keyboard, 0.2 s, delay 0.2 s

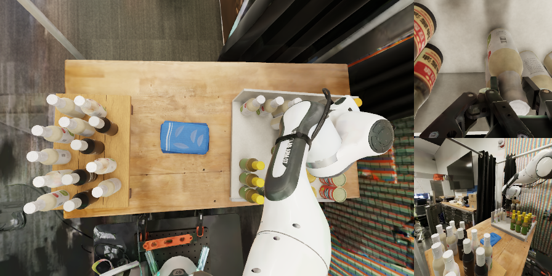R 397 724 136, 0 97 26, -100 -1 3, 29. Camera 912, 13 99 9, 99 -14 0

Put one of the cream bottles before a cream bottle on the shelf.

> z22
